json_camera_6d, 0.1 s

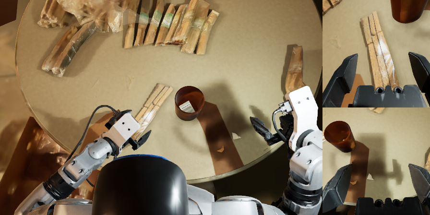R 257 13 705, -34 -44 83, 92 -36 19, 84. L -64 42 832, 57 -45 69, 70 71 -11, 76. Camera 850, 1 -36 -93
{"right": {"position": [0.257, 0.013, 0.705], "rotation": [-0.213, -0.824, -0.525, 0.916, -0.356, 0.186], "gripper": 0.084}, "left": {"position": [-0.064, 0.042, 0.832], "rotation": [0.440, -0.547, -0.713, 0.696, 0.709, -0.114], "gripper": 0.076}}

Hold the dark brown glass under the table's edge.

{"right": {"position": [0.257, 0.013, 0.705], "rotation": [-0.214, -0.824, -0.525, 0.916, -0.356, 0.185], "gripper": 0.084}, "left": {"position": [-0.076, 0.059, 0.828], "rotation": [0.335, -0.606, -0.721, 0.764, 0.622, -0.168], "gripper": 0.076}}
